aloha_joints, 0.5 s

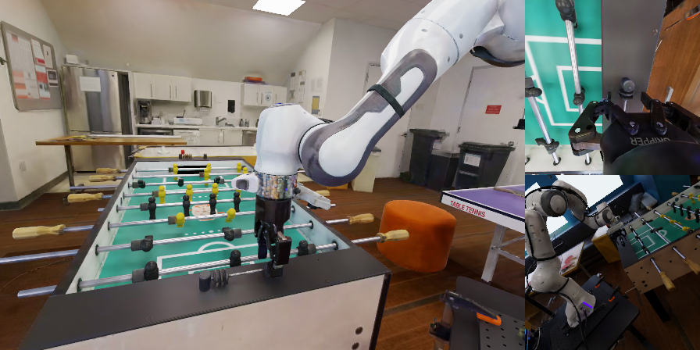R joints -24 30 42 -121 -29 140 -25, 545 173 145, -1 2 -100, -86 51 2, 69. Camera 263 575 481, 60 -76 -26, -78 -63 6
[-0.427, 0.516, 0.729, -2.120, -0.502, 2.449, -0.434, 0.78]

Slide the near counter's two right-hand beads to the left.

[-0.397, 0.524, 0.703, -2.124, -0.529, 2.459, -0.385, 0.64]
